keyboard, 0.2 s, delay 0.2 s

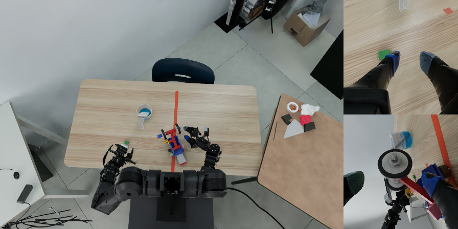R 69 1195 332, -76 26 60, 10 95 -29, 82. L -254 1255 256, 34 60 72, 89 4 -46, 27. Camera 1324, -1 94 35, 100 1 0

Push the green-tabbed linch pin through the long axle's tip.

L> a12 f6 s3 k2 q4 x1
